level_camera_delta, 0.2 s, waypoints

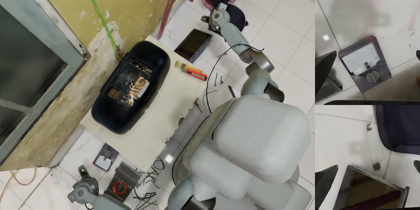R 358 1303 819, 3 88 47, 94 13 -32, 101. L -401 1276 -166, -25 95 16, -57 -28 78, 101. Camera 1442, 0 98 18, 100 0 0

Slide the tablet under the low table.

R507509502498503499500 L502529490501488487500
